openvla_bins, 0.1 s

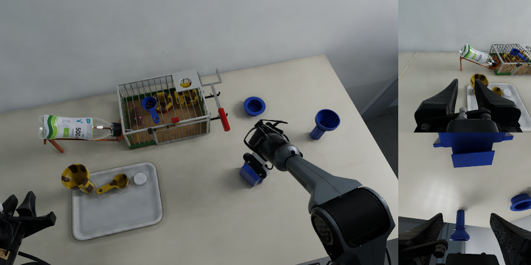R 244 40 840, 44 10 89, -60 -71 37, 87. L -380 145 609, -18 -55 82, 98 -17 10, 32. Camera 864, 0 -47 -88

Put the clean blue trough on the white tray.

119 135 127 123 122 129 208 128 128 128 128 128 128 82
